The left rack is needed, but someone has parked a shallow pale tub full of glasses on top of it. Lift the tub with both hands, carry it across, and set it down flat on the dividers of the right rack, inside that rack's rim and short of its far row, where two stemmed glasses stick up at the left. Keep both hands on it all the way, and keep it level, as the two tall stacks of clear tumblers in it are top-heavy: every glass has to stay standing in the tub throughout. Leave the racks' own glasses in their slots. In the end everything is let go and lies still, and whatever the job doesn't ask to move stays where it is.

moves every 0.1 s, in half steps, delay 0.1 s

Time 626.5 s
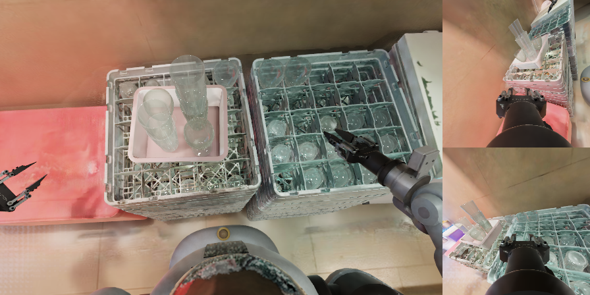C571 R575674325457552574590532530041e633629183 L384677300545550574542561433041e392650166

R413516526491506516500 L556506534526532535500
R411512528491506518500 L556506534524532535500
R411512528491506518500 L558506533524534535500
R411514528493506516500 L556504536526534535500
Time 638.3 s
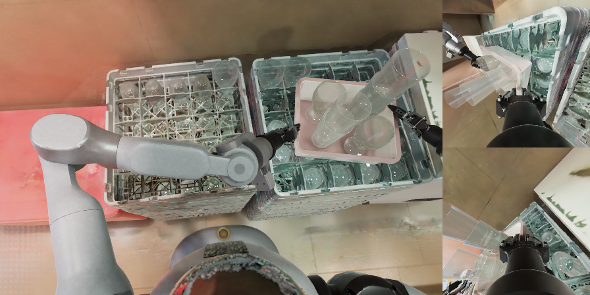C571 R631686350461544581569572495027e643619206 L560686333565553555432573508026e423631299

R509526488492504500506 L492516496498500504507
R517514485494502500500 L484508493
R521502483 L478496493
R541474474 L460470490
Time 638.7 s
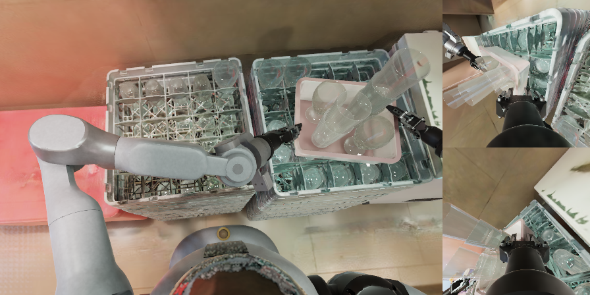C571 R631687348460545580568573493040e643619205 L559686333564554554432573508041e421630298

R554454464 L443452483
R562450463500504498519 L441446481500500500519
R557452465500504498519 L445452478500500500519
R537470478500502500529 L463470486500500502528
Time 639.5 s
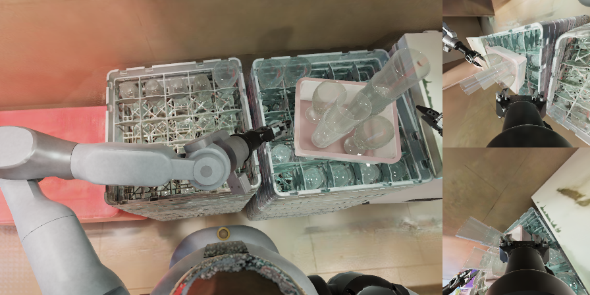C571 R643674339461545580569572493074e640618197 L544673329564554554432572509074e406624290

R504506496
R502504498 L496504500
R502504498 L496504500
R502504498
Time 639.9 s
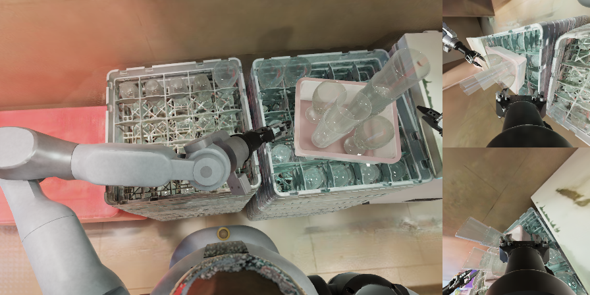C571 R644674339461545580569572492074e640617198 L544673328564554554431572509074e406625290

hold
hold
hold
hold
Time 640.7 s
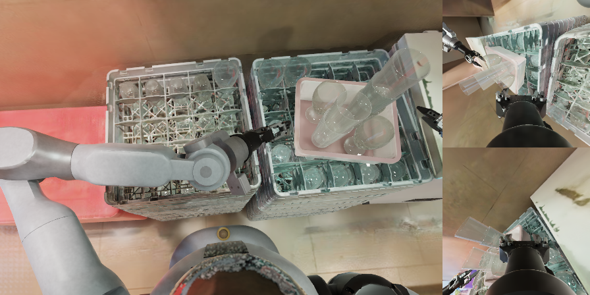C571 R644675339462546580569572492074e640617198 L544674328564555554431572509074e406625290

hold
hold
hold
hold
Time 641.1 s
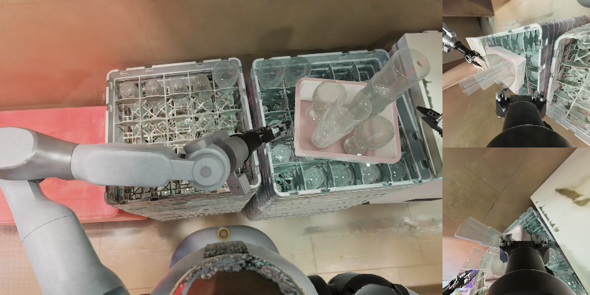C571 R644675339462546580569572492074e640617198 L544674328564555554431572509074e406625290

done
